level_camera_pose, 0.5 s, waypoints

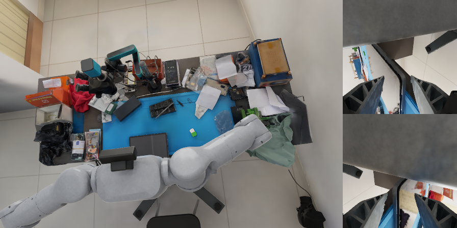R -167 1130 26, -89 44 11, -44 -90 -4, 36. L -398 1130 0, 80 48 37, -50 87 -4, 36. Camera 1143, -13 96 25, 99 14 0
R458782257411544511456410496036 L401783250580548537450587496036

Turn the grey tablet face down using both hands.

R453785257411544511455411496036 L405785252580548537450587496036
